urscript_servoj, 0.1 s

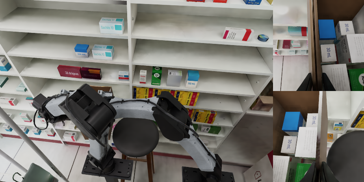R joints 76 130 106 -44 39 64, 226 264 190, 68 14 -72, 11 -99 -8, 7. L joints 64 81 43 -37 42 57, 216 399 187, 69 -11 -72, -3 -99 13, 13. Camera -265 55 886, 68 8 -73, 12 -99 0
servoj([1.3287, 2.2674, 1.8480, -0.7673, 0.6751, 1.1154]) # right
rq_move(236) # right
servoj([1.1219, 1.4155, 0.7587, -0.6386, 0.7300, 0.9939]) # left
rq_move(222) # left

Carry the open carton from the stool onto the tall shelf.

servoj([1.3321, 2.2741, 1.8632, -0.7464, 0.7480, 1.0901]) # right
rq_move(249) # right
servoj([1.1215, 1.4285, 0.7788, -0.5816, 0.8372, 1.0078]) # left
rq_move(238) # left
